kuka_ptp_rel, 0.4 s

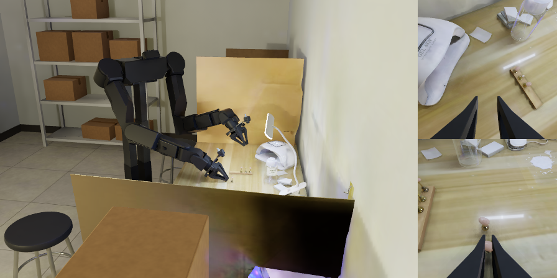R joints -46 1 41 -39 -28 9 22, 653 17 21, 68 47 -56, 57 -82 -1, 7. L joints 30 11 10 84 -16 3 -70, 577 218 122, 65 15 -75, 23 -97 0, 23. Camera 1806 -1099 797, -71 62 -34, 66 75 0

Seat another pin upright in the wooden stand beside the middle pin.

R: PTP_REL {A1 0.63, A2 0.55, A3 -0.17, A4 -1.56, A5 0.03, A6 -0.30, A7 -0.07}
R: GRIP(0.0)
L: GRIP(24.2)
